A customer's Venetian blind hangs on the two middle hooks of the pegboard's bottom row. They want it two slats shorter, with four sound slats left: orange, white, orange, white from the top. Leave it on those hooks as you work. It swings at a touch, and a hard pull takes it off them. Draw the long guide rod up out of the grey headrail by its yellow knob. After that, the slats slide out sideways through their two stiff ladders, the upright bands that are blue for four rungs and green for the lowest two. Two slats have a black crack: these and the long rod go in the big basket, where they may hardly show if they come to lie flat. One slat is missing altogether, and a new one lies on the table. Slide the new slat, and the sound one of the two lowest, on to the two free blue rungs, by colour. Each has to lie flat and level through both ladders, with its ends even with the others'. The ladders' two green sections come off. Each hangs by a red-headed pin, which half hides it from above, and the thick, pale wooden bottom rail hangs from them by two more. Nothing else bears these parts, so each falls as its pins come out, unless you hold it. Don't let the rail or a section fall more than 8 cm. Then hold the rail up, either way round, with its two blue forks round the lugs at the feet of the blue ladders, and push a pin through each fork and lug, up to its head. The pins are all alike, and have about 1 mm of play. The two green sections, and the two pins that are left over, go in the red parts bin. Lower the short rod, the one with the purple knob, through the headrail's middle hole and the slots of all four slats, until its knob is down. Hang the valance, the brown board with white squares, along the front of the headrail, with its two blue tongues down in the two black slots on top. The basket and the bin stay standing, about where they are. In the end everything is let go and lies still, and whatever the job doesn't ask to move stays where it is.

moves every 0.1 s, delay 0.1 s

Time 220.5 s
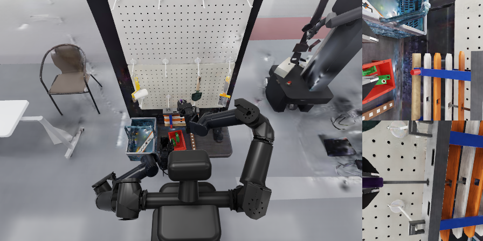C556 R497725441476538589403500474015e576662358 L473779400496550587600500505047e403749307

R500508500
R500509500e503512504
R501509500e504513504
R501509500
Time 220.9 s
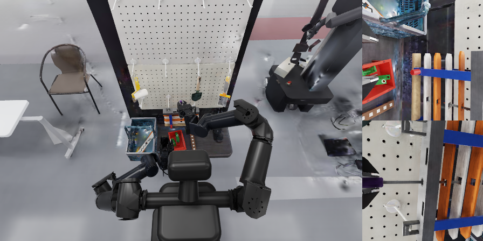C556 R497728441476538589403500474015e576664359 L473779400496550587600500505047e403749307

R500508500
R500507501
R500508500
R500508500
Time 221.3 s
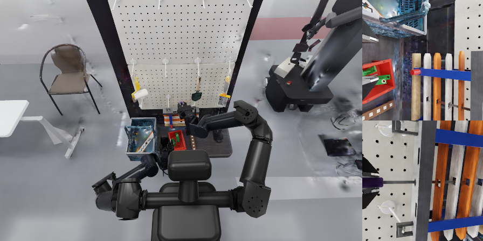C556 R497730441476538589403500474015e577667360 L473779400496550587600500505047e403749307

R500509500e503512503
R500508500e504513503
R501509500
R500507500
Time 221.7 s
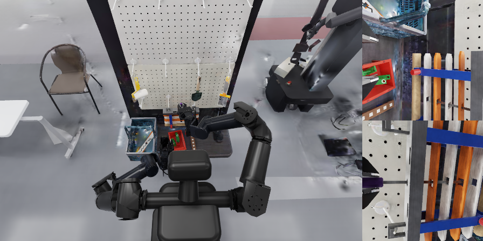C556 R497734441476538589403500474015e577670361 L473779400496550587600500505047e403749307

R500507500
R500508500
R500509500
R500509500e502511502
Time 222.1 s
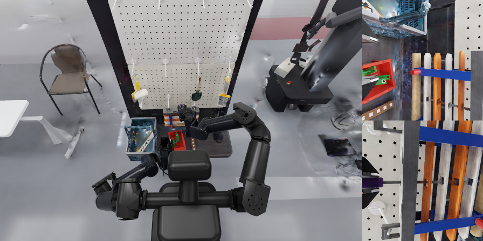C556 R497736441476538589403500474015e577673361 L473779400496550587600500505047e403749307

R500508500e503512502
R501509500
R501508500
R501508500
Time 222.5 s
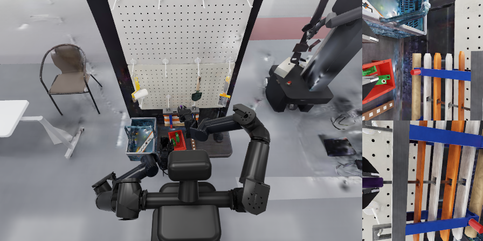C556 R497740441476538589403500474015e578676362 L473779400496550587600500505047e403749307

R501508500
R500508500
R500505500
R500502500e502506500
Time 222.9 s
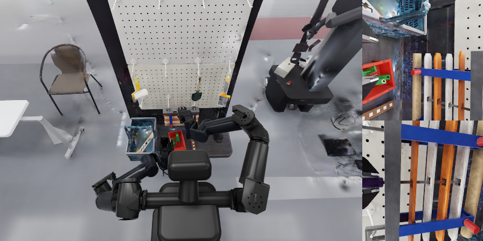C556 R497742441476538589403500474015e578678362 L473779400496550587600500505047e403749307

Re502505500
hold
hold
hold
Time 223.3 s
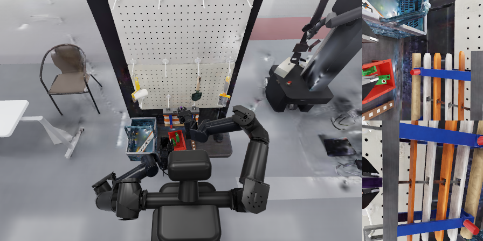C556 R497742441476538589403500474015e578679362 L473779400496550587600500505047e403749307

hold
R500500500500501501521
R500500500500501501521
R500501499500500500516
hold
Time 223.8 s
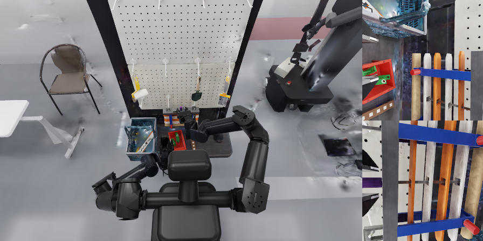C556 R497742441477538590403500475034e578679362 L473779400496550587600500505047e403749307

hold
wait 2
R503494487
R507488473
R505488475
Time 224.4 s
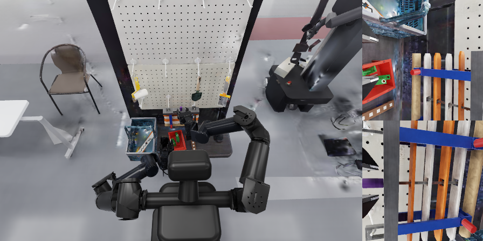C556 R499740436477538590403500475035e580678362 L473779400496550587600500505047e403749307

R507499475498500500500
R511508471495501499500
R512511468493501499500
R510519477492501499500e513507496
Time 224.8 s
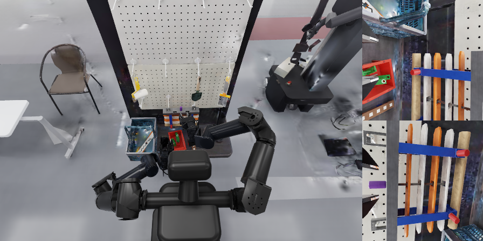C556 R503742425478543588403499476035e586677360 L473779400496550587600500505047e403749307

R510529485491501499500e509514499
R510536487489502499500
R506525490492501499500
R506525491493501498505
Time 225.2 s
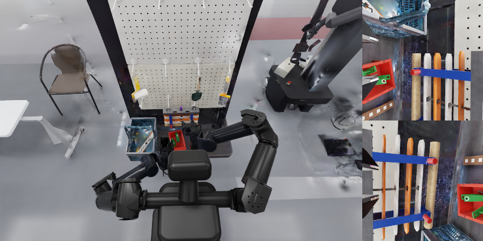C556 R507753420481554582402499478035e589680359 L473779400496550587600500505047e403749307

R509531490491502498505
R510538488489502498500
R507526492493501499500
R508525492493501499500
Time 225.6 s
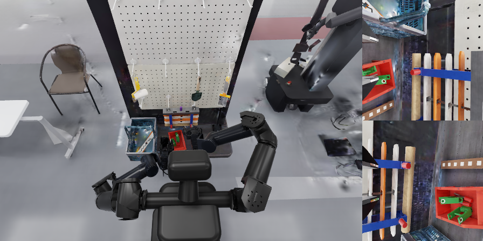C556 R510764416484563576402499480039e589683359 L473779400496550587600500505047e403749307

R509531491491502498500
R511537489489502498500e503518499
R507526492492501499500e503515499
R507525492493502499505
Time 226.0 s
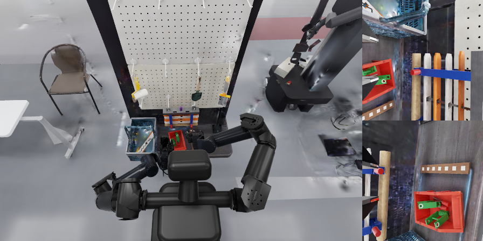C556 R514776413487573567402499483039e589688359 L473779400496550587600500505047e403749307

R508529491491502499505
R510536487489502498500
R507525492493501498500
R505526492493501499500
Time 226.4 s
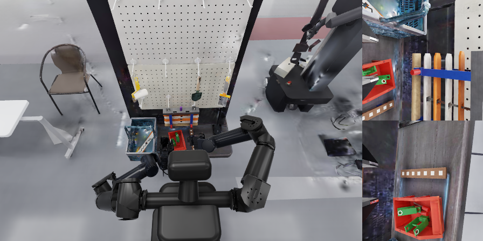C556 R517787409491580559401499485044e589692359 L473779400496550587600500505047e403749307

R507531491491502499500
R510537489490502498500
R506526493494501498500
R505526496495501499500e496516499
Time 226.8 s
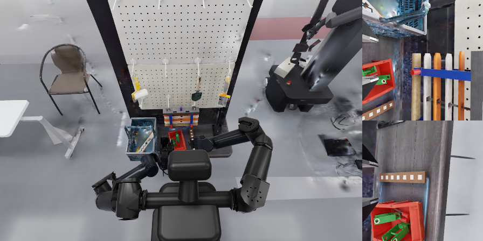C556 R521798406494586550401500488044e588697360 L473779400496550587600500505047e403749307

R504532498493501499500e494520500
R506537498493501499500
R503526499495501499500
R501522502
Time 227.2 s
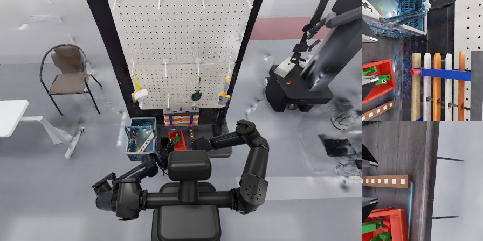C556 R523810406496590543401500489044e585703360 L473779400496550587600500505047e403749307

R499519506
R499519505
R500515504
R499512503
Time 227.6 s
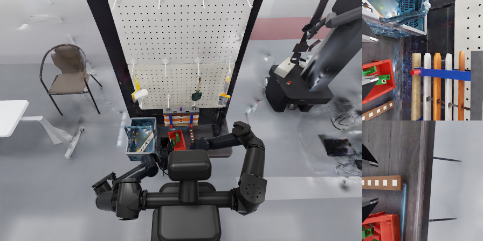C556 R522817408496590543401500489044e581707360 L473779400496550587600500505047e403749307

R499510503
R499509502
R499509502
R499509502
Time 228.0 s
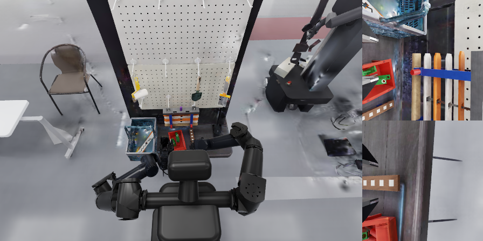C556 R522820410496590543401500490044e579709360 L473779400496550587600500505047e403749307

R499508501
R500506500e501508497
R499504499e502506497
hold
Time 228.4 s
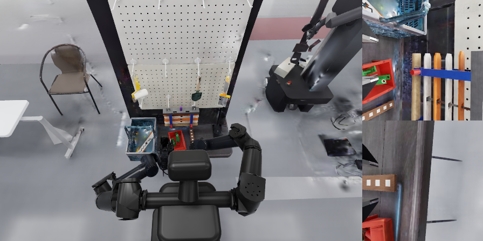C556 R522822410496591542401500489044e578711360 L473779400496550587600500505047e403749307

hold
hold
R499508504
R499516508
R499513505
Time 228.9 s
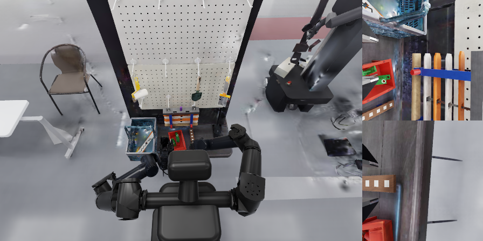C556 R522825412496590543401500489044e577713359 L473779400496550587600500505047e403749307

R500512504
R499512505
R499512504
R499510502e497512496
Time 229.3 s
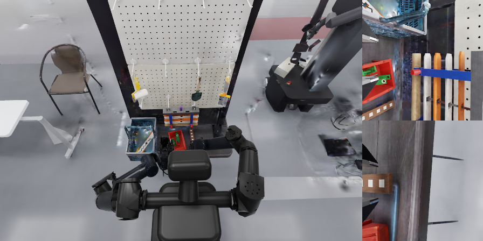C556 R522829414496590543401500489044e574717359 L473779400496550587600500505047e403749307

R499508502e499511496
R499507502
R499507504
R497507503
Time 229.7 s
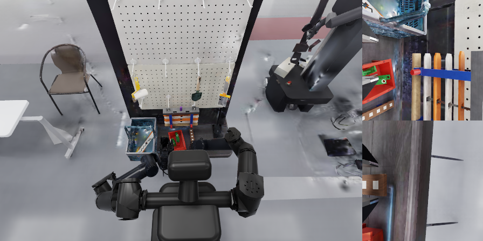C556 R522832416496591542401501490044e572720358 L473779400496550587600500505047e403749307

R498505501
R499502500500499500460
R499501499499499500460
R499501500500500500467
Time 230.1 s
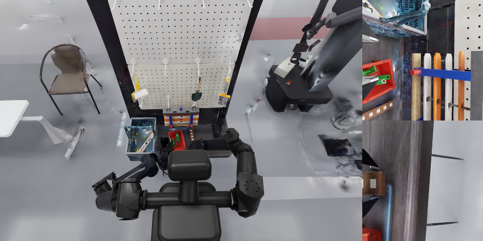C556 R521833416496591542401500489030e571721357 L473779400496550587600500505047e403749307

R499501500500500500471e502504498
R499501499500500500471
R501501499499500501471
hold
